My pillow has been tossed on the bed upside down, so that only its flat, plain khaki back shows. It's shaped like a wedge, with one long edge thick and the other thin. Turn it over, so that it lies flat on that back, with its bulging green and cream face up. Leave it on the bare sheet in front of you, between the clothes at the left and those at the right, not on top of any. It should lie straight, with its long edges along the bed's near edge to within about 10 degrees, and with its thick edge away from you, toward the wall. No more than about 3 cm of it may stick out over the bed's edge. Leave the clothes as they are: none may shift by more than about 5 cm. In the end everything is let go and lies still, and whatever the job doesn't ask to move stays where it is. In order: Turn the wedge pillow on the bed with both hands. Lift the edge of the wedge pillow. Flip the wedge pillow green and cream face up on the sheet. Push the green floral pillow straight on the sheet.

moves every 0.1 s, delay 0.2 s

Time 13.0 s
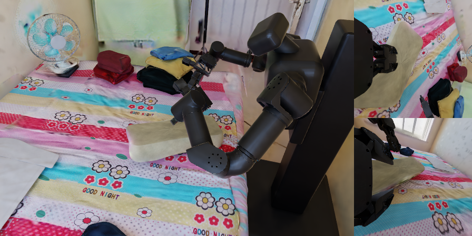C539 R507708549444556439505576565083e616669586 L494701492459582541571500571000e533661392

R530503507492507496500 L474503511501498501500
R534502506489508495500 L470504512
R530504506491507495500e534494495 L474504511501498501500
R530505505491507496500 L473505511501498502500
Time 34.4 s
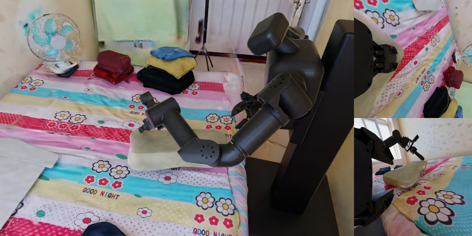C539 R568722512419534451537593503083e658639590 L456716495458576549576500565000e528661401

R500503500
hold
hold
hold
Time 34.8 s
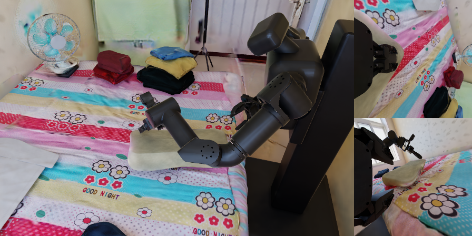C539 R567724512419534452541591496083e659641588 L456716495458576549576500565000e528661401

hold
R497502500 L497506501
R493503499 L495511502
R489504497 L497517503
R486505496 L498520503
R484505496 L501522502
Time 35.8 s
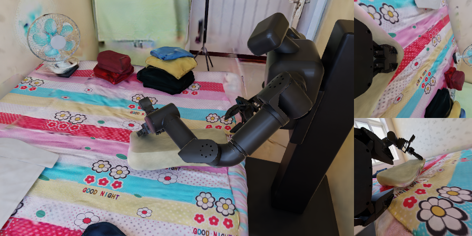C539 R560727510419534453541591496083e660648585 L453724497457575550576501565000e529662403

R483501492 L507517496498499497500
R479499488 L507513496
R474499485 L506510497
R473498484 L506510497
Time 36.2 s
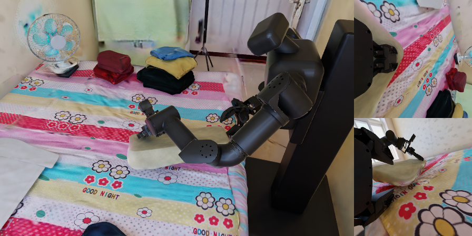C539 R553728506420535452542591496083e659655581 L452728497456575549575501566000e529664404

R475499486 L506509497
R481498490 L506509497
R485497493e498513488 L506508497
R490498495500500501460e500508491 L505508498
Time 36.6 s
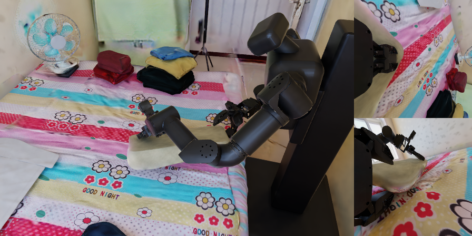C539 R544729500420535452542591496083e657663575 L452728497456576549575501566000e529664404

R492497499500500501460 L505508498
R495497501501500502460 L505504497
R497496501500500501460 L505499497
R498495501500501501460 L502486496
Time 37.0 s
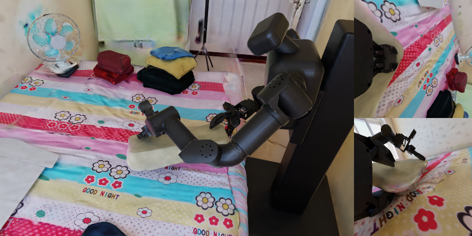C539 R541729498420535451542591497062e656667573 L453728496457576549575501566000e529664404

R499497501501500500460 L498477495
R500499501500500499460 L494477497
R501498502500500499460 L491478497
R501498502501500500460 L492481495
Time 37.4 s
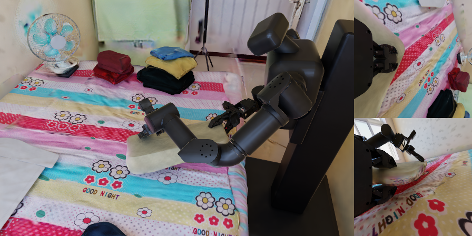C539 R540727498419534451540591496045e656666573 L454724495459578548575500566000e528662403

R501498501501500500460 L490481495
R501499501 L492483497
R501499501 L493486497
L494487498
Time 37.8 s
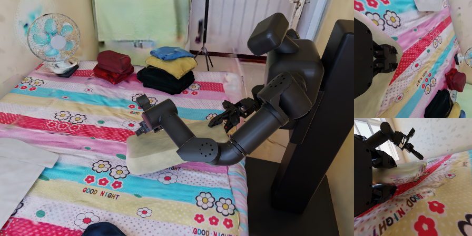C539 R540725498419533451540592496042e656666573 L452719493459578548575500566000e527660402

R501500501 L494489499
R501500501 L495489499
R501499501 L495490498
L495489498
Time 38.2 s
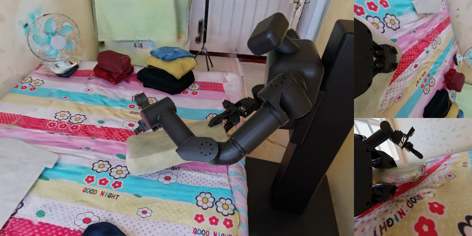C539 R540725498419533451540592497041e656666573 L451716491459578548575500566000e526658401

L496491500
R501501501 L496493501
R501501501 L497495501
R501501501 L497495501
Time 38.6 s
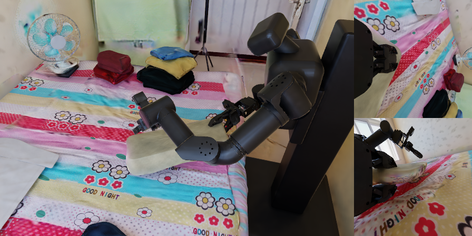C539 R540724498419533451540592497040e656666573 L450714491458578548575500566000e526657401

L497495501
L497496501
L498497500
L499498500
hold
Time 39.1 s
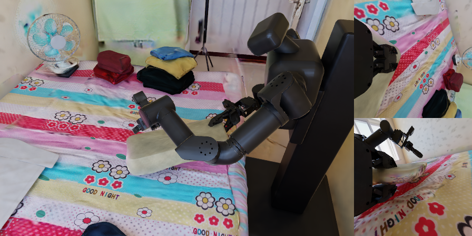C539 R540724498419534451540591497040e656665574 L450713491458577548575500566000e526657401

hold
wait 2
R500498499502499501490 L495493488500500500540
R500495497505498502490 L490486476500500500540
R500495497504498502490 L490487478500500501540
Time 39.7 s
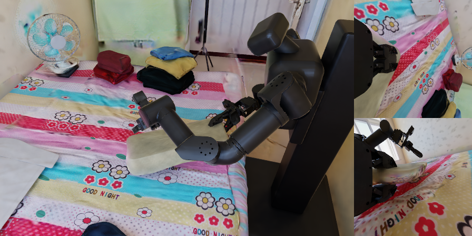C539 R540724498419534451540592497040e656665574 L449713490458577548575500566003e526657400

R500493495503497503490 L492488479502499502540
R500490494505496504490 L492487474503499504540
R500487492507495505490 L489486465503498504535
R500489492504497504490 L494493478502499502522
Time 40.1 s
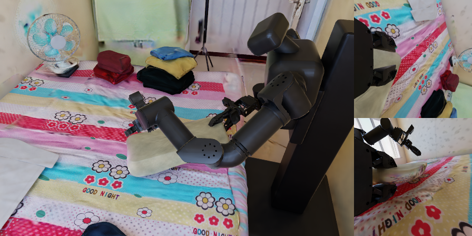C539 R540723498420536452538592505040e656665574 L446707481456575550575500566054e527654393

R500488491504496505490 L494494479503499503510
R499486491506494506490 L495492474504499504500
R498483490507494507490 L491491462504497505500
R499487491504496505490 L495495477502498503500
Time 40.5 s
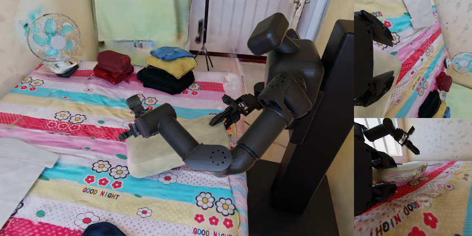C539 R540720497420536452533593516039e656664575 L443702472452570553574500567083e531652384

R499486492504495505490 L496498476502499503500
R498484493507494507490 L496494472504499504500
R497482492508494507490 L493495460504497505500e522497476
R498486492504496505490 L497498477503499503500e514500487
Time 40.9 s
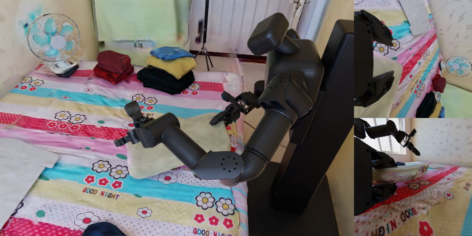C539 R540717496421536450525593526037e655663577 L440699461447564556573501569083e537650375

R498485492504495505490 L499500477502499502500
R498483492507494507490 L497497470504498504500
R497481492508493508490 L495497461504497504500
R498486493504496505490 L499502476502499502500
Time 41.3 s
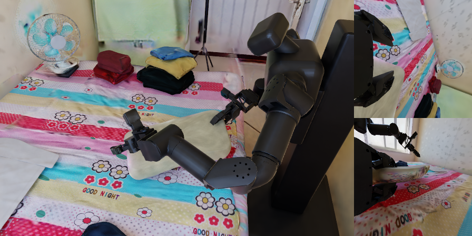C539 R539713495422536449518591537036e653663579 L438696450442557558571501570083e543648368

R497486494505496505490 L498502475502499502500
R497484493507494506490 L498500469504498504500
R496481493508493507490 L496501458504497504500
R497485494504495506490e499501500 L499504474503498502500
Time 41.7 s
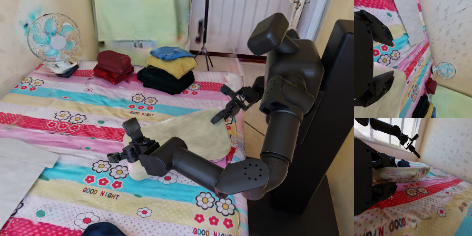C539 R539710493423537448510588547034e652662580 L437694439438551560570502571083e549644362

R497486494504496506490e499501500 L499504474502498502500
R497485495507495506490 L499501469504498503500
R496483494508494507490 L498503461504497504500
R496485494505495506490 L500505474502498502500
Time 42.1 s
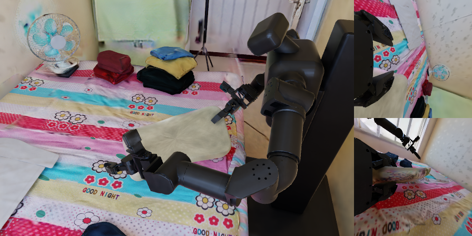C539 R538706492424538447502583556033e650662582 L436693428434543561568501573083e554641357

R497487494502497504490 L501507479501499501500
R498489495502497504490 L500502481502499502500e506503498
R498489495502497504490 L499504479502499502500e506504499
R498490495502497504490 L500504485502499501500
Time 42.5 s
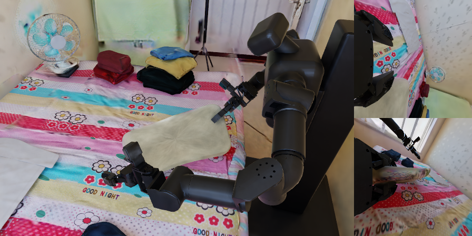C539 R538704492425539447496578562033e648661584 L435693417431538561567501574083e557639355

R498490495501497503490 L500504487501499501500
R498491495500498503490 L501503490
R499491495500498503490 L500503490501499500500
R499491496500498503490 L500502492
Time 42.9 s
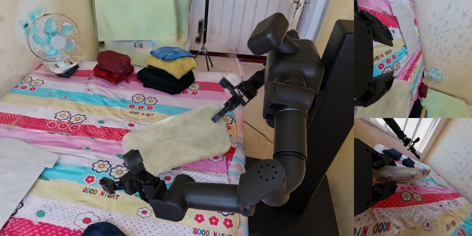C539 R537703492425539446493576565033e647661584 L435693412430535562566501575083e558639355

R498491496500498503490 L500503492501499501500
R498491496500498503490 L500502492
R498491496500498503490 L501503493
R498492496 L501502496
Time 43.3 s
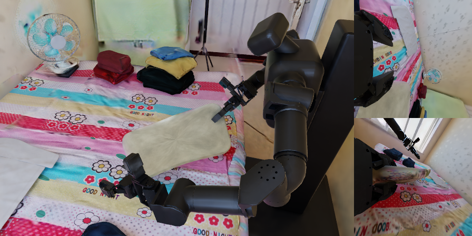C539 R538703491425539446492575566032e647661585 L435693409429533562566501575083e559639355

R498492496 L500501497
R498492496 L500502498
R499493497 L500502498
R499496498
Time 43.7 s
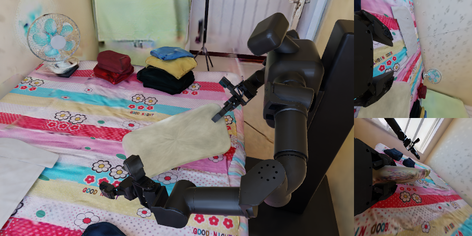C539 R537702491425539446491574566032e646661585 L435693408428533562566501575083e559639354

R499498499
hold
hold
hold
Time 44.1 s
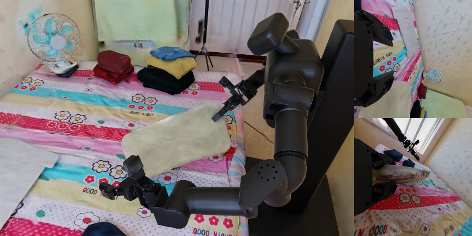C539 R537701490425537445489575566032e646661585 L435693407428533562565501576083e559639354

R500497499504498502490 L500501488502499502500
R499495498508496503490 L500502476504499504500
R498492497512494505490 L500505468504498503500
R498492496515492507490 L499504468504498503500
R499493497516491507490 L499501481503498503500
R499494497515491506490 L499501493
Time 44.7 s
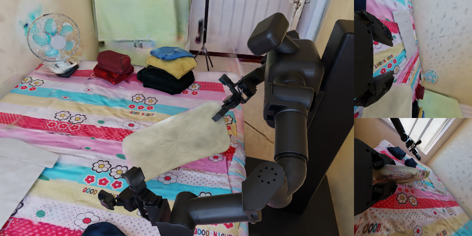C539 R536698489427540445480564574031e643661586 L435694398426526562565500576083e560642355

R499496498515491506490
R499497499515491507490
R499499501515491507490
R498500502515491507490
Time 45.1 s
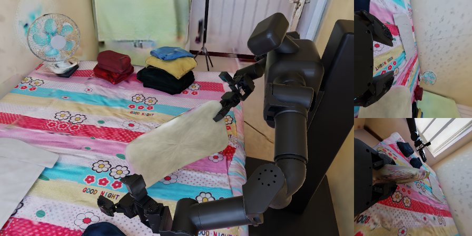C539 R536696488430545445464544582031e636661589 L435694395425524562564500577083e561644355

R497501504515491508490
R497501505515491508490
R496502507514491508490
R495503508514490509490
